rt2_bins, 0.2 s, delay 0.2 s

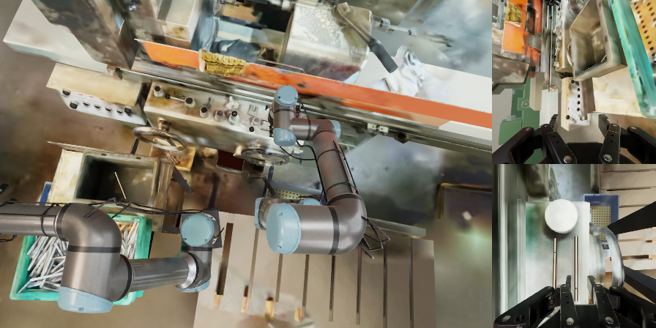R 381 -139 108, 0 0 -100, -95 32 0, 31. L 192 795 278, 74 -42 -53, -50 19 -85, 70. Camera -51 117 1288, 24 -10 -97, -13 -99 7

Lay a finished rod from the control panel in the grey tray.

0 127 123 123 128 128 128 167 128 128 128 128 128 128 51
